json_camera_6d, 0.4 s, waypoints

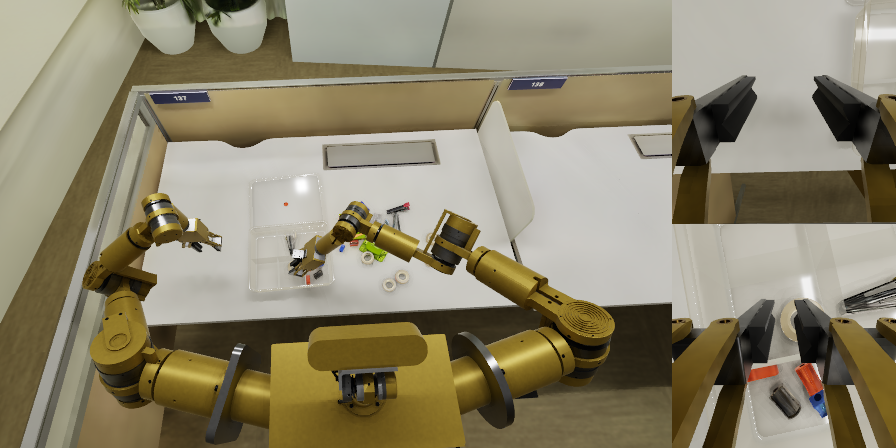R -150 156 1289, -46 36 81, 10 -88 46, 17. L -422 80 1219, 1 34 94, 100 -5 1, 50. Camera 1266, -1 -47 -89
{"right": {"position": [-0.150, 0.156, 1.289], "rotation": [-0.881, -0.291, -0.373, 0.100, -0.885, 0.455], "gripper": 0.017}, "left": {"position": [-0.422, 0.080, 1.219], "rotation": [-0.045, -0.938, 0.343, 0.999, -0.045, 0.007], "gripper": 0.050}}

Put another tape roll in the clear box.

{"right": {"position": [-0.150, 0.122, 1.230], "rotation": [-0.881, -0.283, -0.378, 0.096, -0.891, 0.443], "gripper": 0.023}, "left": {"position": [-0.422, 0.080, 1.219], "rotation": [-0.044, -0.938, 0.344, 0.999, -0.045, 0.007], "gripper": 0.052}}
